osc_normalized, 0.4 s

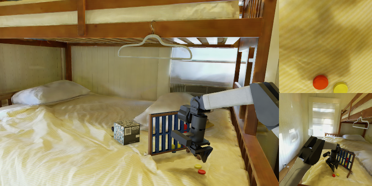R 452 -122 66, 5 3 -100, 96 -27 4, 47. Camera 106 600 482, 70 -69 -19, -70 -72 3

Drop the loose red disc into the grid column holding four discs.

[-0.003, 0.004, -0.056, 0.005, 0.034, 0.000, -0.26]
